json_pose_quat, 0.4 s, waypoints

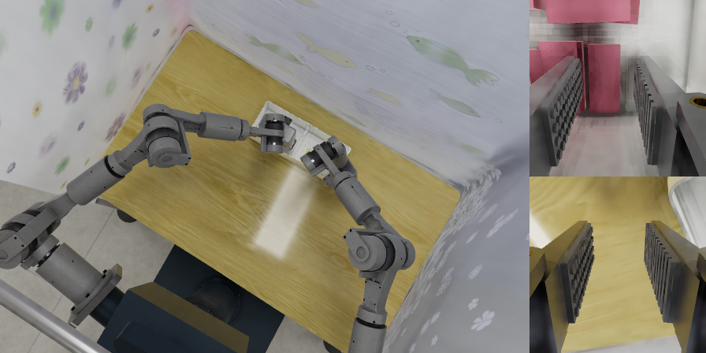R 517 -177 108, 1 -25 -97, 50 84 -21, 28. L 549 52 41, 10 -3 -99, -3 -100 3, 28. Camera 239 -71 1458, 13 8 -99, 48 -88 0
{"right": {"position": [0.517, -0.177, 0.108], "rotation": [0.036, 0.258, 0.958, -0.119], "gripper": 0.028}, "left": {"position": [0.549, 0.052, 0.041], "rotation": [0.014, 0.999, -0.015, 0.050], "gripper": 0.028}}

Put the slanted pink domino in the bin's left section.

{"right": {"gripper": 0.030}, "left": {"position": [0.540, 0.084, 0.095], "rotation": [0.010, 0.999, -0.017, 0.034], "gripper": 0.029}}
